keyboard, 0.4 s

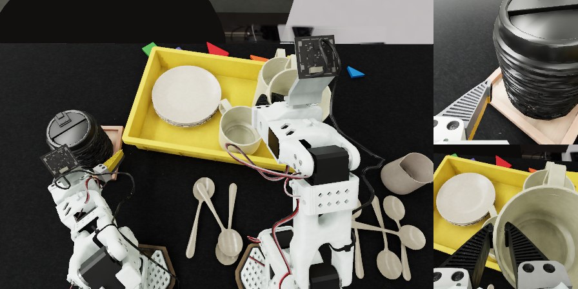R 95 320 217, -13 59 80, 99 1 15, 4. L -253 501 180, -59 46 66, 78 15 60, 97. Camera 559, 3 91 42, 100 -3 0

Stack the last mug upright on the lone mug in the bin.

R> a45 f50 w31 k3 q11 l1 x4
